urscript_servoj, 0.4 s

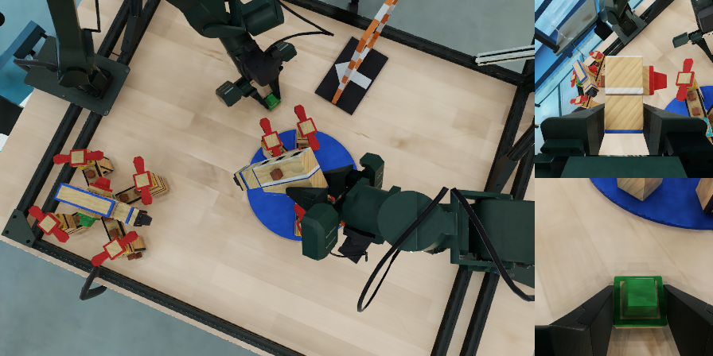R joints 34 113 52 -2 38 51, -114 -81 17, 34 62 -71, 88 -47 1, 31. L joints 19 79 61 -13 16 -128, 82 45 265, -1 -87 -50, -74 34 -58, 31. Camera 158 31 766, -14 -7 -99, -38 93 -1
servoj([0.5889, 1.9792, 0.9041, -0.0415, 0.6599, 0.8839]) # right
rq_move(156) # right
servoj([0.3281, 1.3768, 1.0646, -0.2274, 0.2730, -2.2411]) # left
rq_move(155) # left

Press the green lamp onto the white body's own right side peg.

servoj([0.5867, 1.9121, 0.9176, -0.1206, 0.6560, 0.8854]) # right
rq_move(190) # right
rq_move(189) # left
